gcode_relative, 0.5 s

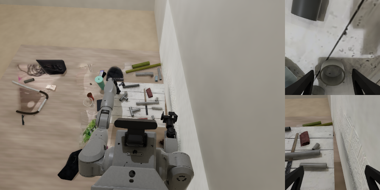R 441 -243 206, 93 0 -36, -1 -100 -2, 89. L 724 272 19, 5 -10 -99, -87 -49 1, 54. Camera -31 -33 1440, 46 2 -89, 5 -100 1

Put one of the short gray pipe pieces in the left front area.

T2 G91 G1 X-3.2 Y-21.0 Z54.9 A0.6 B-1.2 C-7.2 S55.4
